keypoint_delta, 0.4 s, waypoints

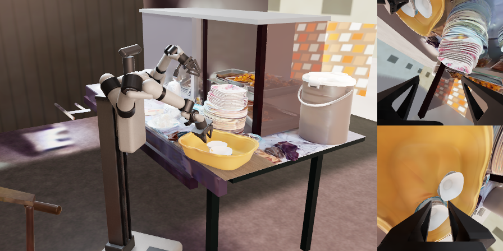R 93 696 1711, 33 89 32, 63 -45 63, 35. L 55 425 2014, 74 63 -25, -3 40 92, 89. Camera 799, 0 34 94, 100 0 0

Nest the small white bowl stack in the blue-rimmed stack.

R519564521496502496502499502 L500500500500498496500502504
